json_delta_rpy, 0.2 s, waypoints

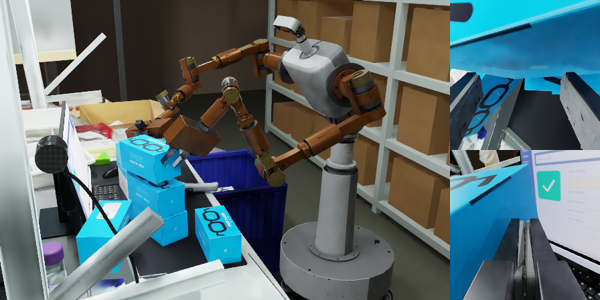R 765 173 763, 68 72 -14, 68 -70 -23, 0. L 688 389 764, 58 -31 -75, -81 -34 -48, 40. Camera 979 1677 1279, -32 -88 -34, -94 34 0

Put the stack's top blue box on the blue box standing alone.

{"right": {"position": {"x": -2.0, "y": 1.7, "z": 1.2}, "rotation": {"roll": 0.8, "pitch": -0.1, "yaw": 1.7}, "grip": 0.01}}
